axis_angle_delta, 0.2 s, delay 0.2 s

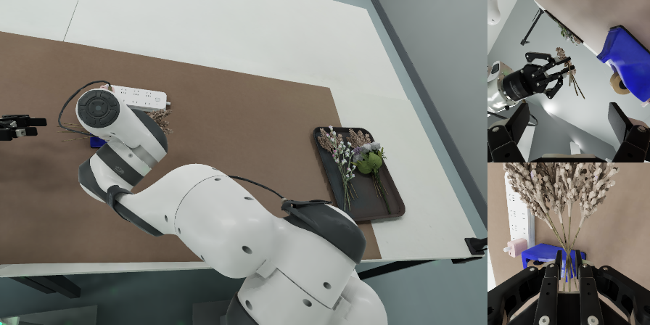R 479 111 117, 49 2 -87, -87 -10 -49, 21. L 464 299 126, 13 -99 1, 79 10 -61, 88. Camera -36 -5 851, 49 -27 -82, -8 -96 27

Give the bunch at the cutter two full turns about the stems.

right position: -0.3 0.7 1.0; rotation: 0.01 1.00 0.03 16.7; gripper: 0.0
left position: -0.8 -0.3 -0.1; rotation: 0.12 -0.99 -0.01 56.4; gripper: 8.8
